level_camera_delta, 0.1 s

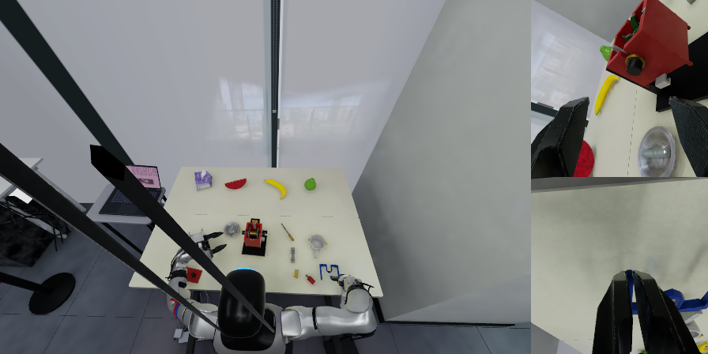R 302 962 248, 4 94 34, -100 0 10, 5. L -217 865 398, 89 12 45, 14 85 -50, 59. Camera 1005, -2 74 67, 100 3 0

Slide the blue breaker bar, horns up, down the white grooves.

R498498500501500501495 L500500500500500500501
